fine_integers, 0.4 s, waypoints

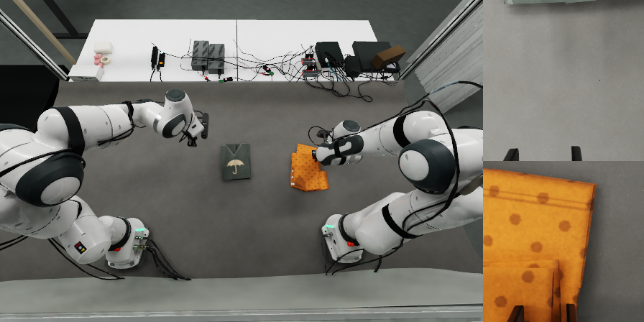R 373 -474 40, 0 0 -100, -13 -99 0, 32. L 442 217 149, 0 1 -100, -100 0 0, 39. Camera -63 -5 1060, 39 -2 -92, -2 -100 2
37294,-47411,4042,31315,-2103,-59,3188,44154,21660,14868,-22176,22200,62,3942

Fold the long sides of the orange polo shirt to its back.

37335,-47390,4060,31317,-2098,-49,3167,44160,21668,14869,-22178,22196,56,3956
